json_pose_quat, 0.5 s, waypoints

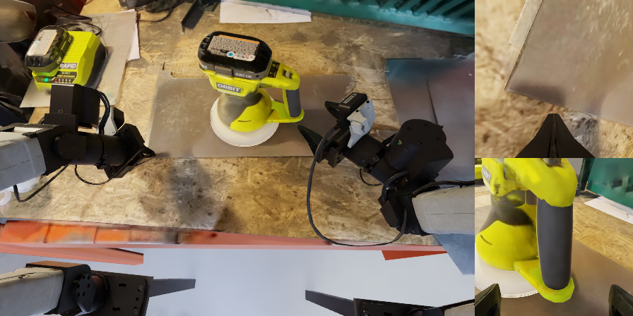R 361 -111 115, 70 70 -16, 71 -69 12, 74. L 290 248 44, 38 -32 -87, 50 -72 49, 0. Camera 58 3 559, 42 8 -91, 9 -99 -4
{"right": {"position": [0.361, -0.111, 0.115], "rotation": [0.212, -0.686, -0.332, -0.612], "gripper": 0.074}, "left": {"position": [0.290, 0.248, 0.044], "rotation": [0.221, 0.916, 0.305, 0.134], "gripper": 0.000}}

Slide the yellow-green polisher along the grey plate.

{"right": {"position": [0.357, -0.110, 0.117], "rotation": [0.215, -0.685, -0.335, -0.611], "gripper": 0.075}, "left": {"position": [0.296, 0.252, 0.053], "rotation": [0.221, 0.915, 0.301, 0.152]}}
